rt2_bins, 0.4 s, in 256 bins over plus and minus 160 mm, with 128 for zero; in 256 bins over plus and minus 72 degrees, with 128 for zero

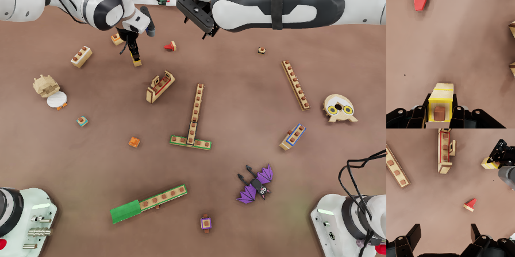R 608 -16 229, 22 23 -95, 53 79 31, 78. L 630 236 52, 0 0 -100, -94 -35 0, 32. Camera 5 1 790, 37 -2 -93, 2 -100 3

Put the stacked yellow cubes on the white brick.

0 128 128 128 128 128 128 33 128 142 150 128 128 134 255
